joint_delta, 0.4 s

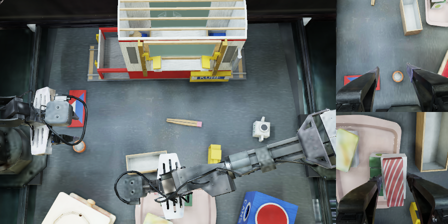R joints 13 26 -8 -2 62 11, -114 19 87, -1 17 -99, 100 6 0, 36. L joints 15 -50 55 -10 50 17, 34 247 180, 0 -57 -82, -100 -1 1, 43. Camera -147 20 976, 26 -1 -96, -2 -100 0

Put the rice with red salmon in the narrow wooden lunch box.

R439527445517516428464 L500500500500500500501
